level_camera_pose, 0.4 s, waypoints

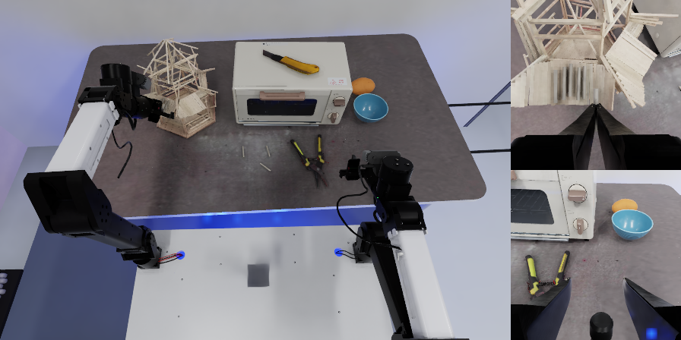R 299 699 414, -2 48 88, 100 0 2, 55. L -282 659 550, 22 79 57, 94 -1 -35, 3. Camera 847, -1 88 47, 100 1 0
R575675353498548588600500502055 L429665387522579557594499465003

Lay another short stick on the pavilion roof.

R575675353498548588600500502056 L431666394524577559593499463000
